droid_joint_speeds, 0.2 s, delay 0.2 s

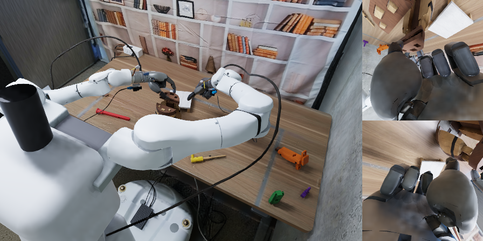R joints 34 -52 -108 -92 34 -12 24, 592 -77 168, -39 37 -84, -91 -1 42, 52, tips -66 -133 233, -64 -197 232, -28 -136 138, -7 -141 132, 7 -152 120. L joints 38 49 36 -128 20 28 -21, 522 12 203, -1 -51 -86, 100 2 -2, 41, tips -68 142 221, -69 196 222, -32 148 126, -15 158 120, 5 162 111. Camera -231 -439 965, 60 31 -73, 46 -89 0

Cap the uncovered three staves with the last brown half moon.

[0.00, 0.00, 0.00, 0.00, 0.00, 0.00, 0.00, 0.42, 0.000, 0.000, 0.000, 0.000, 0.000, 0.000, 0.000, 0.000, 0.000, 0.000, 0.000, 0.000, 0.000, 0.000, 0.000, 0.01, -0.01, 0.01, 0.01, 0.01, -0.01, 0.02, 1.00, 0.000, 0.000, 0.000, 0.000, 0.000, 0.000, 0.000, 0.000, 0.000, 0.000, 0.000, 0.000, 0.000, 0.000, 0.000]
